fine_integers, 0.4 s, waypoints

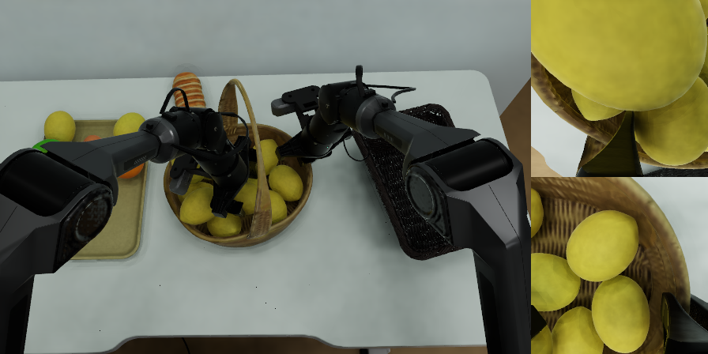R 454 -97 69, 11 14 -99, 38 -92 -9, 8. L 372 19 87, 1 -28 -96, 95 -30 10, 70. Camera -1 6 849, 47 -3 -88, -2 -100 2
45402,-9718,6871,-29667,-5729,-1971,813,37179,1909,8702,23472,17006,-2288,6970

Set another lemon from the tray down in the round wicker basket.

44716,-10195,6376,-29745,-5722,-1509,0,38153,5423,14983,23489,15993,-2676,6960
